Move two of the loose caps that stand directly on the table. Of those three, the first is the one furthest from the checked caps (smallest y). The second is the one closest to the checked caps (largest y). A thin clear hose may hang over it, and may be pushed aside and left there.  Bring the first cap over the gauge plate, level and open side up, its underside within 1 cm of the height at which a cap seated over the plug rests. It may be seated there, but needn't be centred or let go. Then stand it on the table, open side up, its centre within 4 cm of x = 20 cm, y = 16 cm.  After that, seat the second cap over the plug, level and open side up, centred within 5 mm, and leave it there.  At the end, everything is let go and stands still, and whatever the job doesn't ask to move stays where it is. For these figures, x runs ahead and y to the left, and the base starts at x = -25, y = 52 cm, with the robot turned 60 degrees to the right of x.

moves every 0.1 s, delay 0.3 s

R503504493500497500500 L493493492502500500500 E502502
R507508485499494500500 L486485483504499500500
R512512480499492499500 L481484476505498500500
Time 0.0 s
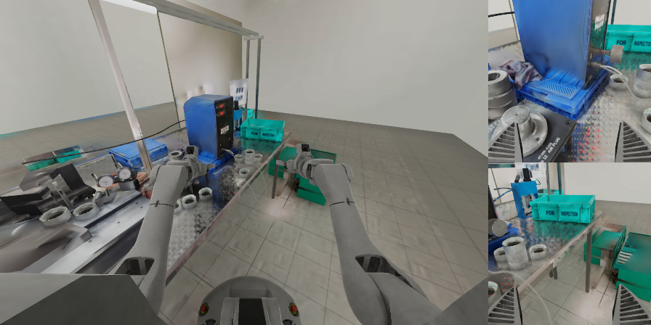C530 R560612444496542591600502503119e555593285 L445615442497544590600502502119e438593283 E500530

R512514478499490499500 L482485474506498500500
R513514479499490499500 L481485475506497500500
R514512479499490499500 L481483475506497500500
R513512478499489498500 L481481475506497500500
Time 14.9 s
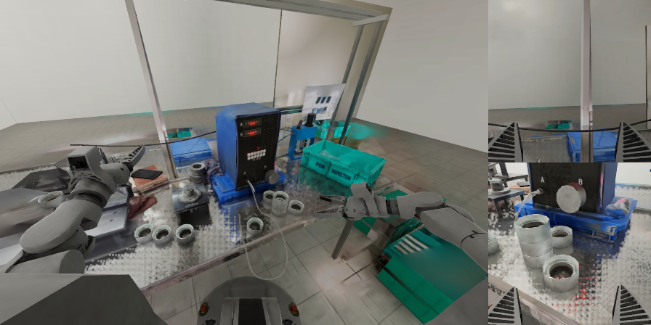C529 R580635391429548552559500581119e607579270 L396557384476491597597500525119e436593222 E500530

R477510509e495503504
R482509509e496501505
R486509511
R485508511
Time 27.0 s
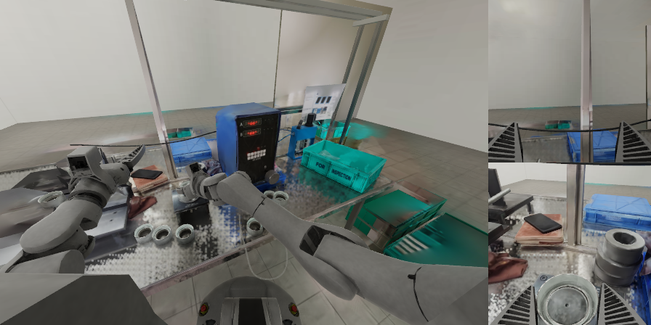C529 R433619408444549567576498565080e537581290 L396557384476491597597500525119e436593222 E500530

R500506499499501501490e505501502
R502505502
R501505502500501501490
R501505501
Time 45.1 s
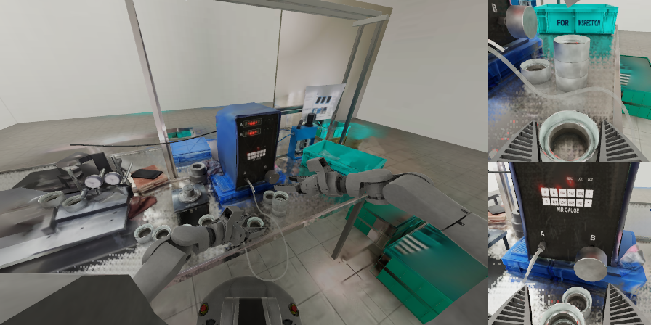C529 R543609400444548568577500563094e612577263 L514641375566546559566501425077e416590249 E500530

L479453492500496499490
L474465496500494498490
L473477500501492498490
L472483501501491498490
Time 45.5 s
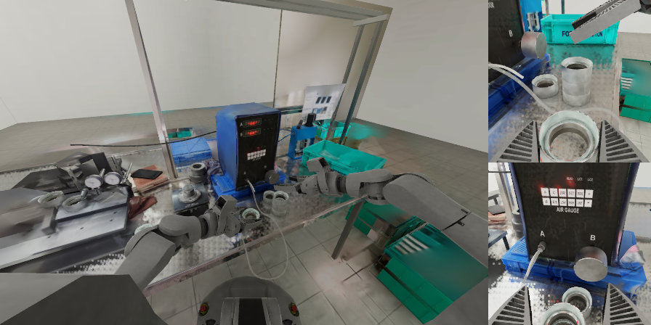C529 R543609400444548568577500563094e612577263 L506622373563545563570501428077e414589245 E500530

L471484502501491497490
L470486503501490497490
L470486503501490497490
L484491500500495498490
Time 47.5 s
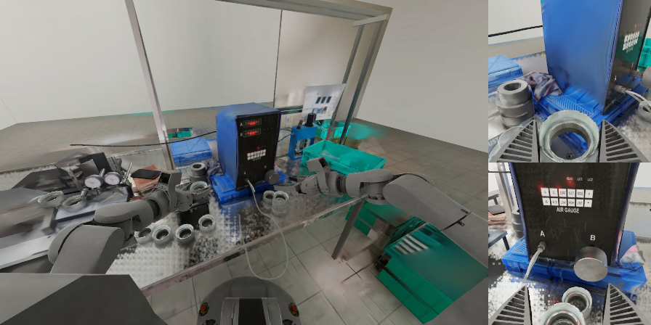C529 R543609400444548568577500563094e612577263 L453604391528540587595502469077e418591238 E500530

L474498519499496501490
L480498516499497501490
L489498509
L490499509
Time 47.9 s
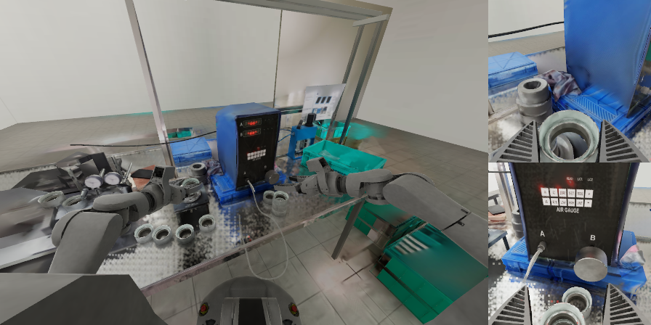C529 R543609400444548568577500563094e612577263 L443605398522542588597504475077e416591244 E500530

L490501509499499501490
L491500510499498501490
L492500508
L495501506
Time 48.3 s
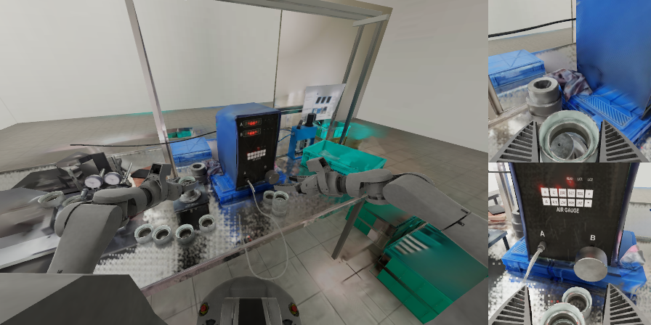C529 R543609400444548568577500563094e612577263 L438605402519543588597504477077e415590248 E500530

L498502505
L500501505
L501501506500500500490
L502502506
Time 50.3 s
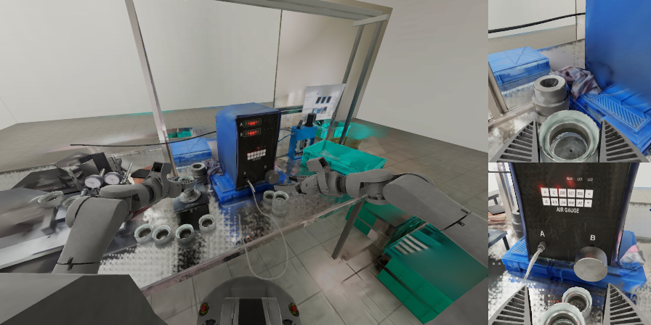C529 R543609400444548568577500563094e612577263 L437608407518544588597504478077e415590252 E500530

L500503501
L500505500
L501507499498501499490
L501507499
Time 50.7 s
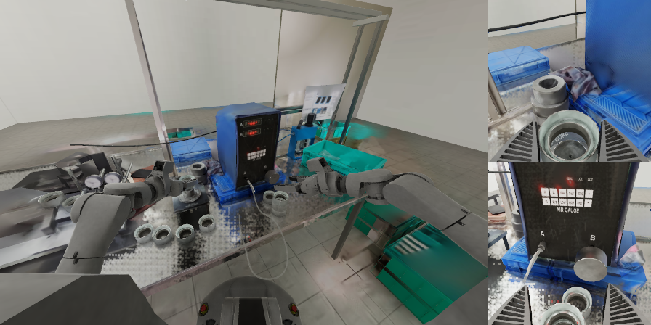C529 R543609400444548568577500563094e612577263 L437608408518545588597504478077e415590254 E500530

L501507499
L502507499499500499490
L502506499
L502508499
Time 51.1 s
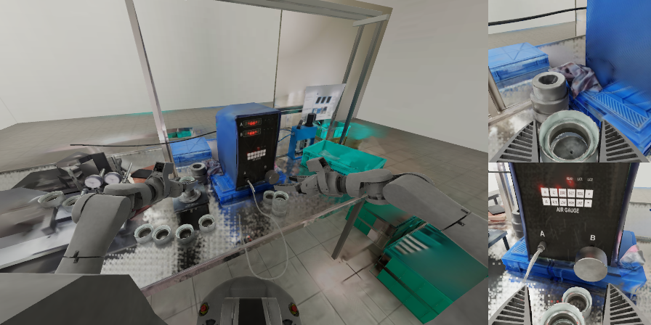C529 R543609400444548568577500563094e612577263 L436611408518546587597503478077e415590254 E500530

L501508499
L501508499499500499490
L501508499
L501507499
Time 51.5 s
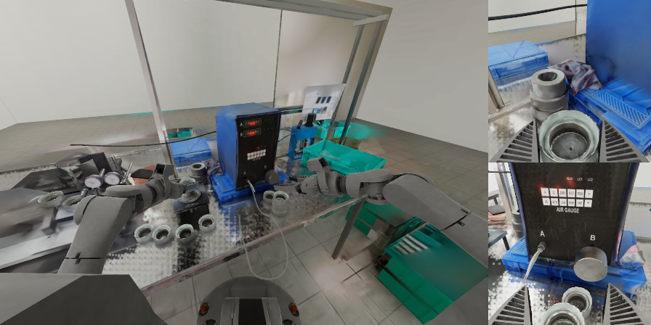C529 R543609400444548568577500563094e612577263 L437614408519546587597502478077e415590254 E500530

L501507499500500498490
L500508499
L500507499
L501507499
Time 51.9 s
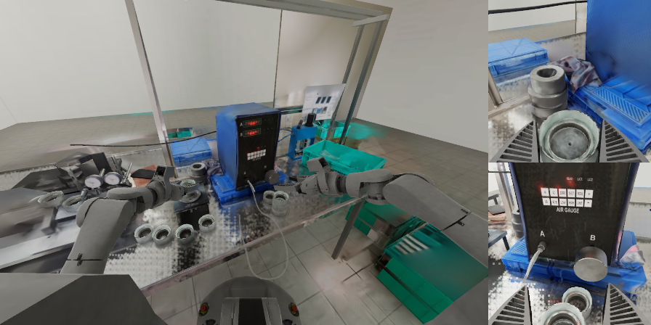C529 R543609400444548568577500563094e612577263 L437616408519546587598501478077e416590253 E500530

L501507499
L502507499499500498490
L502507499
L502507499
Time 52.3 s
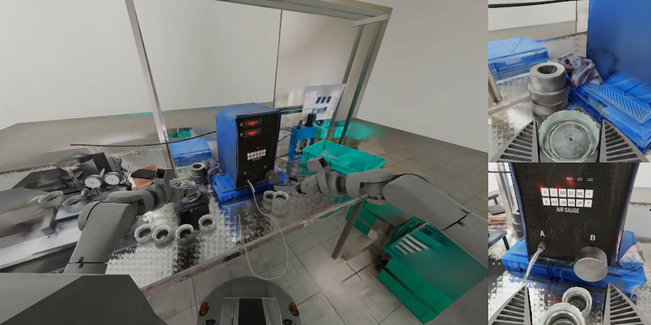C529 R543609400444548568577500563094e612577263 L437618408519546587598501478077e416591252 E500530

L502506499
L502505499
L502503499
L503501499
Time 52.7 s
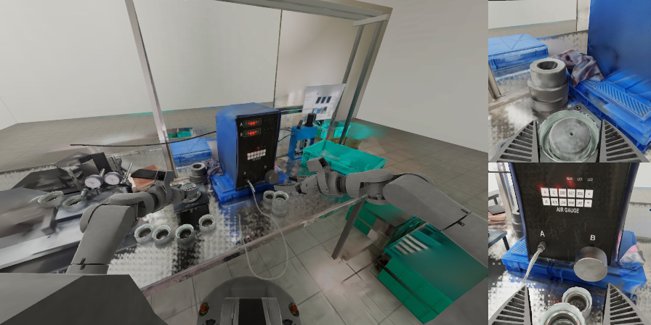C529 R543609400444548568577500563094e612577263 L436621408519547586598500479077e417591252 E500530

L503501499
L502501499
L502501499
L502501499
L502501499
L502501499
L502500499
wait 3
L501500499500500499526
L501500499500500499526
L500500500500500500521
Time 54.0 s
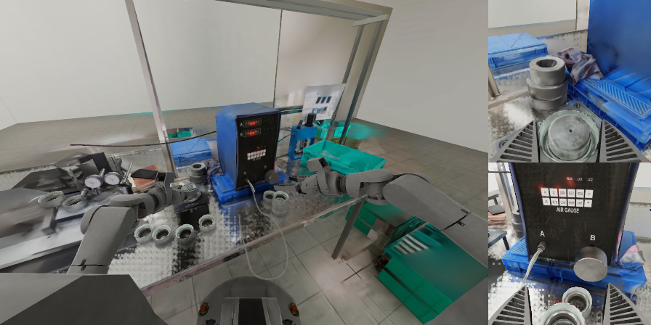C529 R543609400444548568577500563094e612577263 L437621408519547586598499478077e417591252 E500530

hold
hold
hold
hold
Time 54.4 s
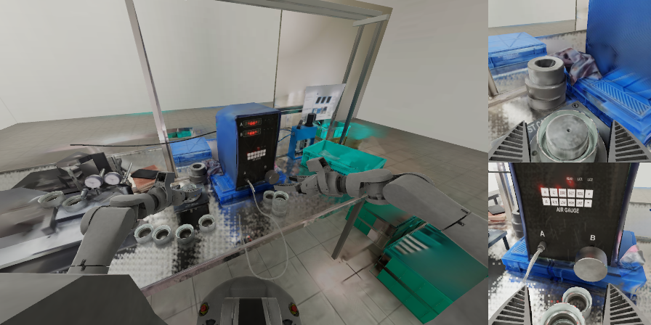C529 R543609400444548568577500563094e612577263 L437621408520547586598499478101e417591251 E500530

L497490493
L496480486
L495476478
L495474475
L496477478
L497481481
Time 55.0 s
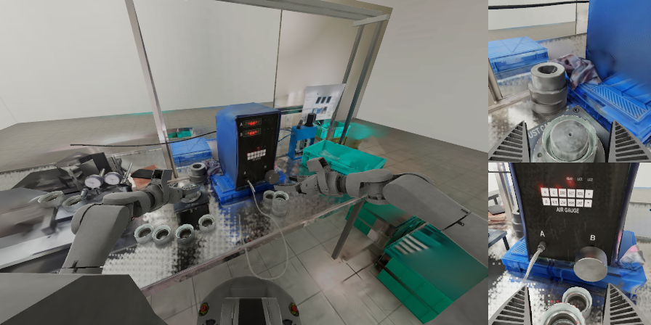C529 R543609400444548568577500563094e612577263 L435612402520546587598499478101e416590249 E500530

L498487485499500501500
L498491488
L499496493
L500500497
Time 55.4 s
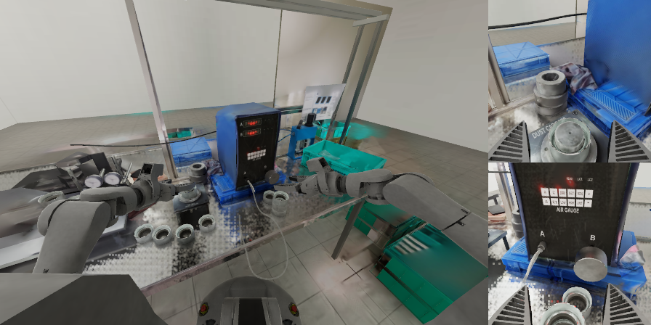C529 R543609400444548568577500563094e612577263 L434604396519546587598500478101e414590246 E500530

L500503498
L500502499
L500502499
L500502499
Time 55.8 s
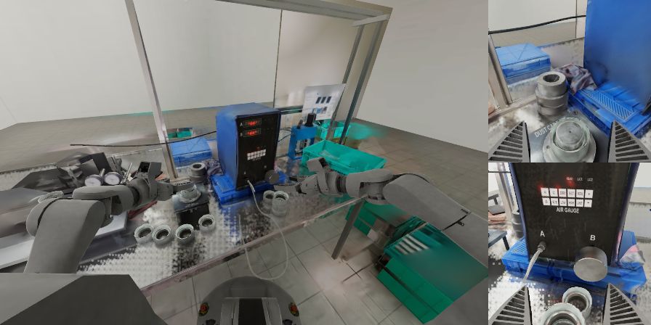C529 R543609400444548568577500563094e612577263 L434603395519546587598500478101e414589245 E500530

L500502499
L500502499
L500502499
hold
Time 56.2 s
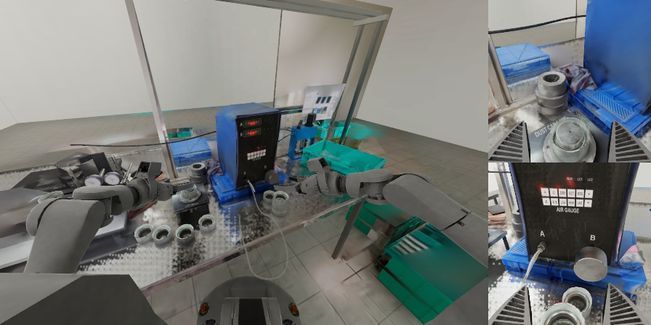C529 R543609400444548568577500563094e612577263 L434603395519546587598500478101e414589245 E500530

hold
hold
hold
hold
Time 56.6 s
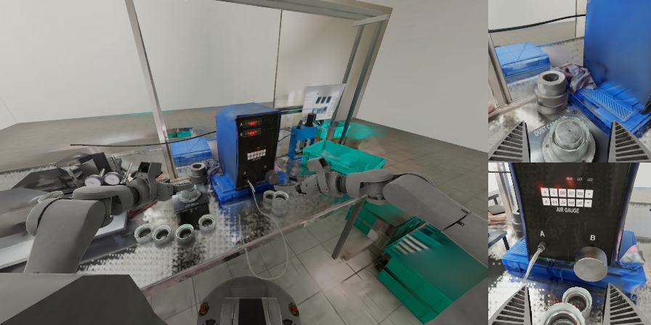C529 R543609400444548568577500563094e612577263 L434603395519547586598500478101e414589245 E500530

hold
hold
hold
hold
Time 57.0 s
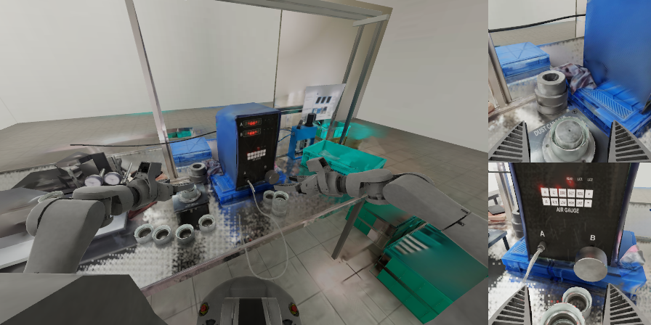C529 R543609400444548568577500563094e612577263 L434603395519547586598500478101e414589245 E500530

done
